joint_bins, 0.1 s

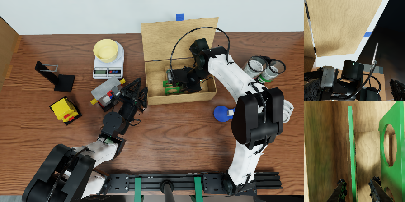R joints 16 122 96 -60 -24 -79, 392 -73 84, -4 42 -91, 100 9 0, 21. L joints -24 87 15 76 4 -104, 347 87 206, 89 -45 8, 4 24 97, 71. Camera 64 34 799, 35 3 -94, 1 -100 -3

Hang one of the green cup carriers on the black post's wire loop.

128 129 129 128 128 127 9 128 128 128 128 128 128 203
